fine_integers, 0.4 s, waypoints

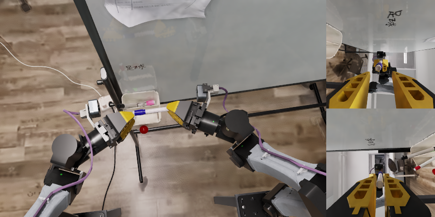R 289 -24 1150, 49 87 -2, -3 -1 -100, 11. L 269 90 1157, 50 -86 -5, 3 -5 100, 40. Camera 61 23 1914, 29 -3 -96, -11 -99 0
28909,-2443,114987,-15467,4224,-3861,1099,26939,9019,115682,15834,4284,4011,3992

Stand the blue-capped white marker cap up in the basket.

28778,-2590,115173,-15414,4190,-3873,0,27064,8717,115616,15566,4335,4205,4024
